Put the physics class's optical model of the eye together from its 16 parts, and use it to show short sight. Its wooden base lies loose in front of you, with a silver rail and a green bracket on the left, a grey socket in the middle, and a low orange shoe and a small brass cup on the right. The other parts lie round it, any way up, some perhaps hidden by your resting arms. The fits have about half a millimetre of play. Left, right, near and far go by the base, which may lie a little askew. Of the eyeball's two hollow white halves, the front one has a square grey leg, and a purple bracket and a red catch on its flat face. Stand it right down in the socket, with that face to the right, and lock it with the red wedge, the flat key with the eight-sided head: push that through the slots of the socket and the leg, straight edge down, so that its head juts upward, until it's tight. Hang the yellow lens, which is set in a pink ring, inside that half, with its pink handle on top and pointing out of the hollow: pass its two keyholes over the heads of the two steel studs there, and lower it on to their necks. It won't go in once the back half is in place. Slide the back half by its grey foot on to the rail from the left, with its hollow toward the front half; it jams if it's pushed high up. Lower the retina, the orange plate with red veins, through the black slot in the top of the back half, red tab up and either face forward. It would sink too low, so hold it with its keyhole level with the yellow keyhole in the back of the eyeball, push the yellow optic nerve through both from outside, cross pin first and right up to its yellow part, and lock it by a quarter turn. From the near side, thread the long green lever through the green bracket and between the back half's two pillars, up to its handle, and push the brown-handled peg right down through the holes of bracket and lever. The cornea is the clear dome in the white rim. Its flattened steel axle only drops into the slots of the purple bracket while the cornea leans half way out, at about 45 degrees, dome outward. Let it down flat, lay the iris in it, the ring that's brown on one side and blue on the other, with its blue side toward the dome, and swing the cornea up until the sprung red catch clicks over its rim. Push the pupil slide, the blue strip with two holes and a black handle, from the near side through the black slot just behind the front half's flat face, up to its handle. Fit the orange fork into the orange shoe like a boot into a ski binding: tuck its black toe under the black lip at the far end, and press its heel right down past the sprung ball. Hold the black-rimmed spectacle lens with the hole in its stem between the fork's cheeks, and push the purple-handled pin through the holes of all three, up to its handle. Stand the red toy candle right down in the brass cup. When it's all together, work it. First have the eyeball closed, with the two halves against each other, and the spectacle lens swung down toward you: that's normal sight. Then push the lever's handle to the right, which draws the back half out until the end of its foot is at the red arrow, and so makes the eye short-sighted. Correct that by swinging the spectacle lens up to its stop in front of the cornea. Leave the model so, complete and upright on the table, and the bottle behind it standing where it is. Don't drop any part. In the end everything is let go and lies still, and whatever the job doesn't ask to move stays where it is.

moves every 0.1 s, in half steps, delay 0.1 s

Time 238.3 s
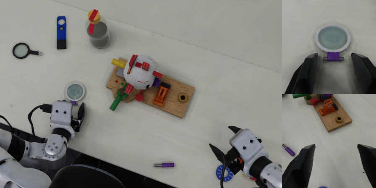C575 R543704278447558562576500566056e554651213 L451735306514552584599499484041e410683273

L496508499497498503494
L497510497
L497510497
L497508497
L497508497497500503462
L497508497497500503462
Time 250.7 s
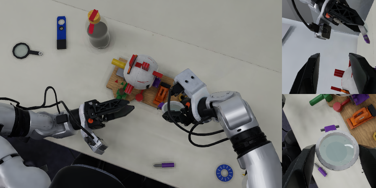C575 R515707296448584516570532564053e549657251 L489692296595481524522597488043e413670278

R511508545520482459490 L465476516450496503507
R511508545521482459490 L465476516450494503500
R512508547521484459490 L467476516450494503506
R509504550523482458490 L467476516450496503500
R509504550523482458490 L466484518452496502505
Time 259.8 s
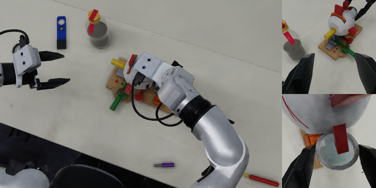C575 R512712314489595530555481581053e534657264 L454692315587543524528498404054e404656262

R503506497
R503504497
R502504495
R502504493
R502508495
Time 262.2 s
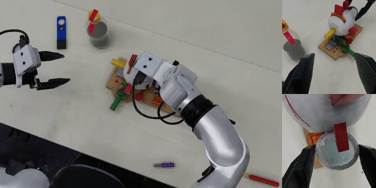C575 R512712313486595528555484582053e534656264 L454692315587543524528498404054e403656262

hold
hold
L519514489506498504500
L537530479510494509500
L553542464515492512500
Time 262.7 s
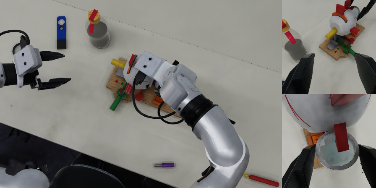C575 R512712313486595527555484582053e534656264 L456694314585545527529501404054e403656261

L559546462515488512500
L555542464515488512500
L557544463515490512500
L558548460515490514500
L556548461515492512500
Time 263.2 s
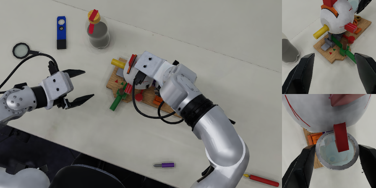C575 R512712313486595527555484582053e534656264 L469704307578548540538514408054e404657264

L554546460515490514500
L554546462515488514500
L552544461515490514500
L551544463517488513500
L549544464518488515500
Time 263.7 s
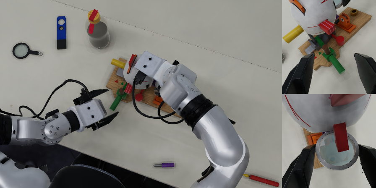C575 R512712313486595527555484582053e534656264 L481714299570550551543527414054e412666277

L548542466517488513500
L542536481515488514500
L537530497515488512500
L535524504512492509500
L525520506509492507500
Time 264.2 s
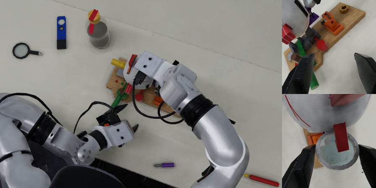C575 R512712313486595527555484582053e534656264 L493722294563550559545538419054e428680287

L521512512506496504500
L520506514
L516502516e506508500
L519498510e506508498
L517496511
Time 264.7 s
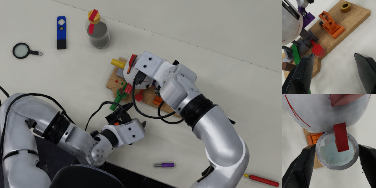C575 R512712313486595527555484582053e534656264 L497725297560551562547541421054e433684288

L519496510
L516498509
L515496505
L510494503
L508494499
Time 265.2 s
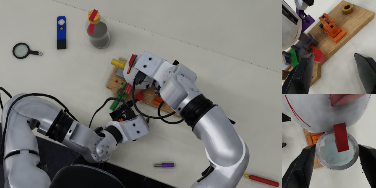C575 R512712313486595527555484582053e534656264 L499726298560551562547541421054e434684288

L506492500
L506492500
L506492498
L505494496
L503494497
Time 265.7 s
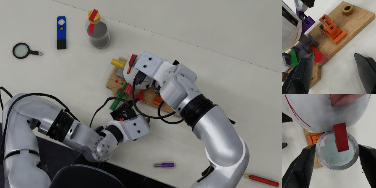C575 R512712313486595527555484582053e534656264 L499725298561550562546541421054e435684288

L502496499
hold
hold
hold
hold
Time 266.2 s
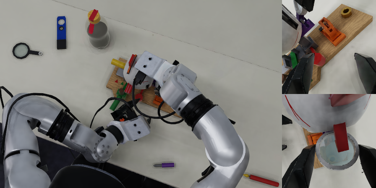C575 R512712313486595527555484582053e534656264 L499725298561549561546541421054e435684288

R499502498502500499490
R499502496504500499490
R501502496
R499506492
R499510492
R499512492
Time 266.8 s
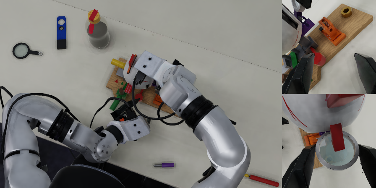C575 R512711314488594531554480582053e535656264 L499725298561550562546541421054e435684288

R499518492
R499522492
R499526490
R498528488
R496524489
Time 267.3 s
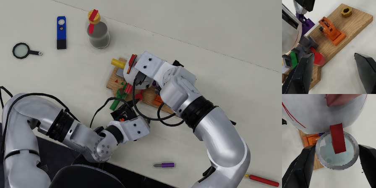C575 R512712315488594532555479581053e535657264 L499725298561550562546541421054e435684288

R500500500500500500490
R500500500
R499502496
R499502496
R498500494496500501490
R498496494
R497496491494500502490
R496498489
R496502489
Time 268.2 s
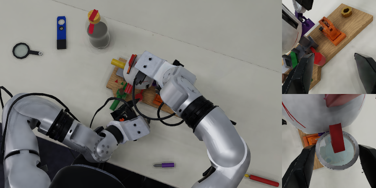C575 R512711315488594532555479581053e535656264 L499725298561550562546541421054e435684288

R499504490
R499506490
R499508490
R499512490
R499518490
R499524490
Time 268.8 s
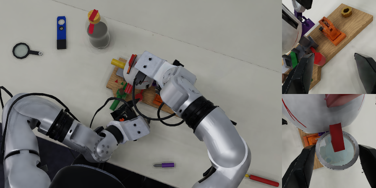C575 R512712315488594533555479581053e535657264 L499725298561550562546541421054e435684288

R498528488494502502490
R498524488494502502490
R498520488494500502490
R500500500500500500490
hold
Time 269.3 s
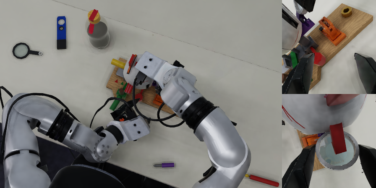C575 R512712315488593533555478581053e535657264 L499725298561550562546541421054e435684288

R501500497
hold
R499498496496500501490
R500496494492500503490
R497498491492500503490
R497502486
R497504486
R497504486
R498506488
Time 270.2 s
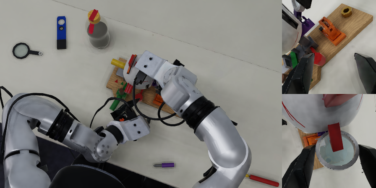C575 R512711315488594533555479581053e535656264 L499725298561550562546541421054e435684288

R499508490
R499510490
R499512490
R500512489
R502514487
R500514487
R498512488
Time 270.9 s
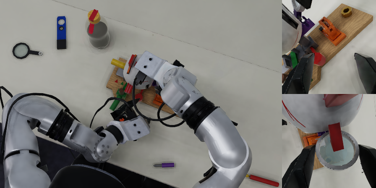C575 R512711314487593534555478581053e535656264 L499725298561550562546541421054e435684288

R496512489494502500490
R497512491494502500490
R497512492494502500490
R498510494494500502490
R498510494
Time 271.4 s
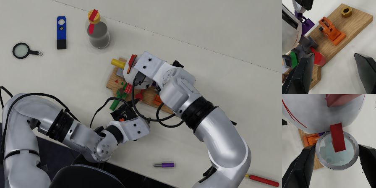C575 R512712314488594533556479580053e535657264 L499725298561550562546541421054e435684288

R500510494
R502510493
R501510491
R500510489
R502510489
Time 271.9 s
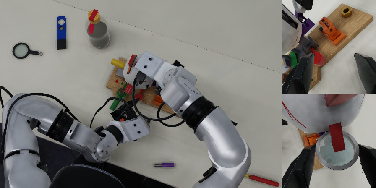C575 R512712314487594533555479581053e535657264 L499725298561550562546541421054e435684288

R501512491
R500516494
R500516494
R499516492
R499512492
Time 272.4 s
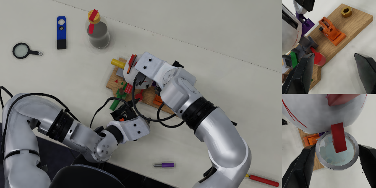C575 R512712314488594533555479581053e535657264 L499725298561550562546541421054e435684288

R499512492
R499512492
R499512492
R499510492
R500508494
R500508494
R500508494
R500504494
R501498496494502500490
R500496494494502500490
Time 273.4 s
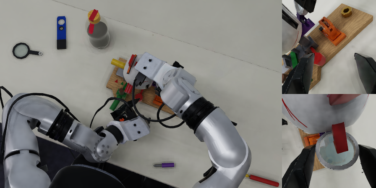C575 R512712314487594531556481581053e535657264 L499725298561550562546541421054e435684288

R501496491494502500490
R499496492
R501498496
R501498497
hold
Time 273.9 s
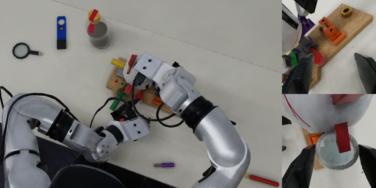C575 R512713313487595530556482581053e535657264 L499725298561550562546541421054e435684288

R501500497
R502502499
R504502499
R505504496
R502504495
R501504496
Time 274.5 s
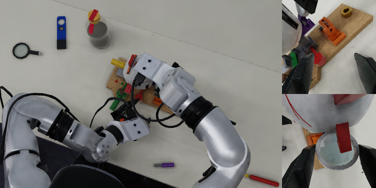C575 R512713313487595530555482581053e535657264 L499725298561550562546541421054e435684288

R499504498
R498504501
R499504503
R499504504
R501502504
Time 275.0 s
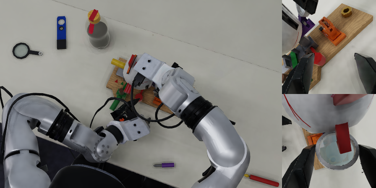C575 R512713313487595529557482581053e535657264 L499725298561550562546541421054e435684288

R505502502
R504502501
R506502498
R505502496
R504502494
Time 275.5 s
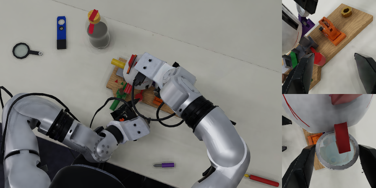C575 R512713313486595529556483581053e535657264 L499725298561550562546541421054e435684288

R503506497
R503510501
R503510501
R502508499
R501508497
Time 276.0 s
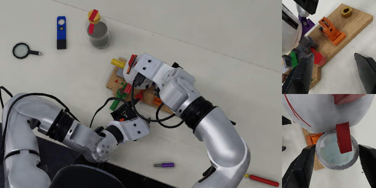C575 R512713313487595530556482581053e535657264 L499725298561550562546541421054e435684288

R501508497
R501508497
R501508497
R501506497
R501506497
R501506497
R501506497
R501502497502502499490
R501496497
R501494496
R501492497502502499490
R504494499
R504494501
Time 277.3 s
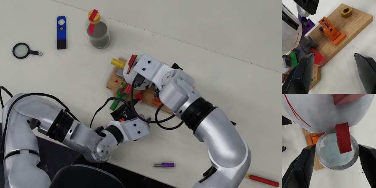C575 R511713313488594531556481580053e535657264 L499725298561550562546541421054e435684288

R504498501
R503500501
R503504501
R502506499
R503506497
R506506494
R502504495
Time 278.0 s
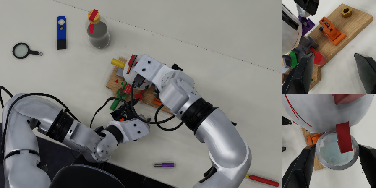C575 R511713313488594532556480580053e536657264 L499725298561550562546541421054e435684288

R501504496
R499504498
R498504501
R499504503
R498504505
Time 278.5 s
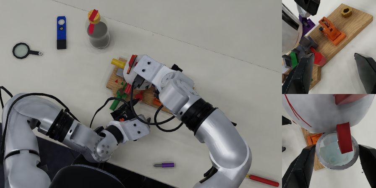C575 R512713312488594532557480580053e536658264 L499725298561550562546541421054e435684288

R502502506
R506502504
R505502502
R506500500
R505500496
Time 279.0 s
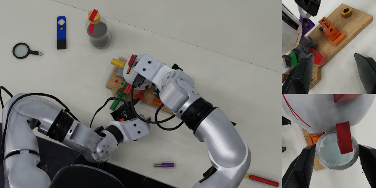C575 R512713313487594531557481580053e536658264 L499725298561550562546541421054e435684288

R504500494
R503504497
R502508499
R503508501
R500506500
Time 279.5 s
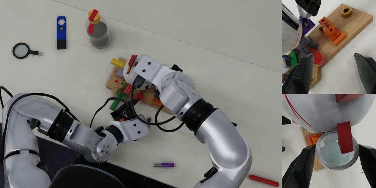C575 R512714313488594532556480580053e536658264 L499725298561550562546541421054e435684288

R502504499
R502504499
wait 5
R499504498502500499490
R499504498503502497490
R499504498505504496490
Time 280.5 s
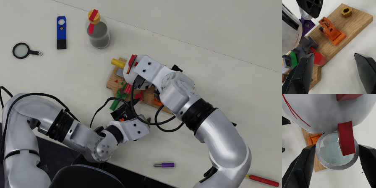C575 R512715313488594533556479580053e536659264 L499725298561550562546541421054e435684288

R499502496506504498490
hold
hold
hold
hold
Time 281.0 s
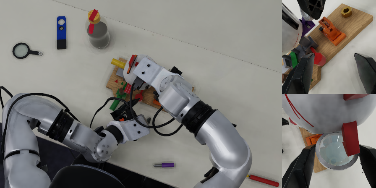C575 R512715312490593535557476578053e538660263 L499725298561550562546541421054e435684288

hold
R501504497503500508490
R501506497506500517490
R503508497511500526490
R501508497514500529490
R501508496516500533490
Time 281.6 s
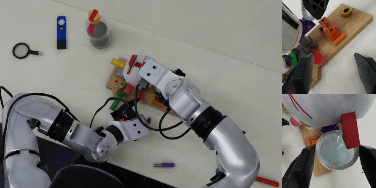C575 R512716312475588542561481577053e543663258 L499725298561550562546541421054e435684288

R501508497516500533490
R499508498513498531490
R502508499515498531490
R502508499515498531490
R501508497515500531490
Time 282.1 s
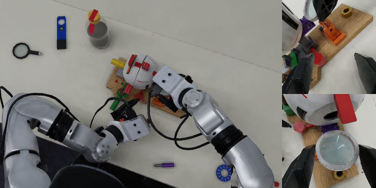C575 R513717312457575550565487575053e549668251 L499725298561550562546541421054e435684288

R502508499515500531490
R502510499514500533490
R502508499512500530490
R502508499511500526490
R502504499505502515490
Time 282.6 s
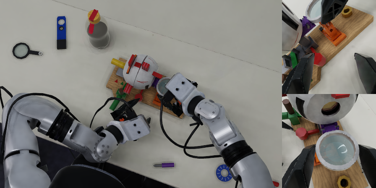C575 R513719312441557557566495575053e552675245 L499725298561550562546541421054e435684288

R502502499503502508490
hold
hold
hold
hold
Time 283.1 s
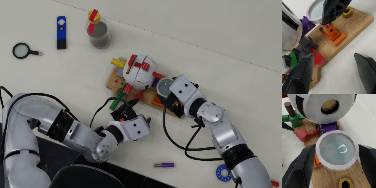C575 R513720312439555558567496574053e552676244 L499725298561550562546541421054e434684288

R502502499499500498514 L481494481
R502502499499500498513 L460490465
R508496493499500498511 L439482466493506498500
R515486488 L431474480488512496500
R516484486 L437474490485512495500
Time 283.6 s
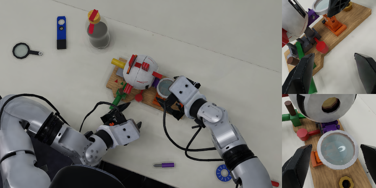C575 R514719311440555558567495574065e553676243 L489722296561551561546540420054e425679285

R517482483501502502500 L447472493482518491500
R520482478499504503500 L448472503478520493500
R523480475501506502500 L438468516478520493500
R512484485 L466482501483518493500
R512492479501510504500 L463484504483516493500
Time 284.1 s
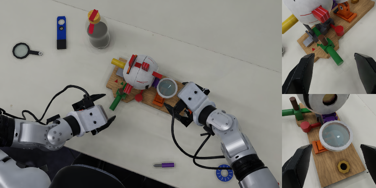C575 R518716306441556558568496573065e555672237 L475715300568555549540528413054e408664273

R516496473503518503500 L455482510479518495500
R522498465503524503500 L431472526479514495500
R510494480503514503500 L457482515483512495500
R510496480503516503500 L455480518483510495500
R516502473503522503500 L446476521481512494500
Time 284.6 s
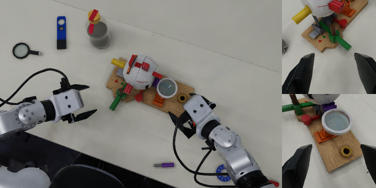C575 R522717300448555566577496564065e557670229 L467712301575558530527514405054e404657263

R523506462503528503500 L425468535479512495500
R525504455503532503500 L425468533478512493500
R528504448503538503500 L425466535479512495500
R532508440503540503500 L448476527488504496500
R529510439504540505500 L474484517494500496500
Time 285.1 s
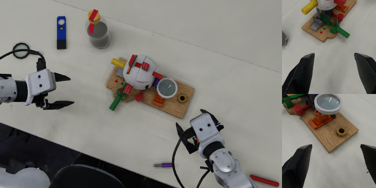C575 R529719289467554577591496542065e557666220 L452706307579560514518500402054e403656261

R532510440504542505500 L494492506
R531510438503542503500 L496496506
R532512436503540503500 L498496505
R534512435503540503500 L498496505
R536514432503540503500 L498498505
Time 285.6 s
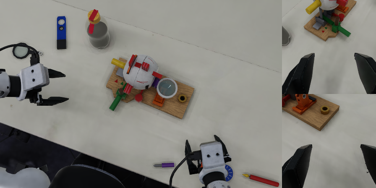C575 R537722276492552585599498511065e556663213 L452705307580558514518498402054e403656261

R536514432501542502500 L497500503
R535514430501542502500
R531514432501538502500
R518512449499526503500
R518512455498522501500
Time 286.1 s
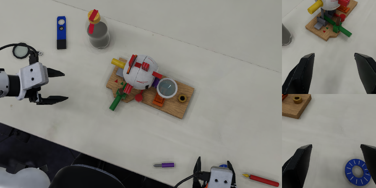C575 R544724264516549585598499482065e555665209 L451705308580558514519498402054e403656261

R516514456497520503500
R515516452497520503500
R513514459496518501500
R506512468496510501500
R505512471494508502500
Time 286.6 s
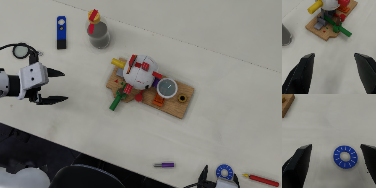C575 R547725258527548583595500468065e555667207 L451705308580558514519498402054e403656261

R504512469494508502500
R506512468494510502500
R503514467494508502500
R504512469494508502500
R503512471494506502500
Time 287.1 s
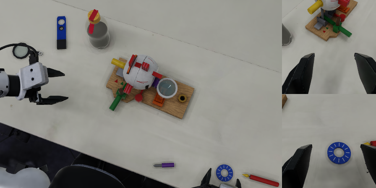C575 R549725256533547582593501462065e555668206 L451705308580558514519498402054e403656261

R500510477494504500500
R497510480492502501500
R493512481492500503500
R493512481492498503500e496498489
R493512481492500503500
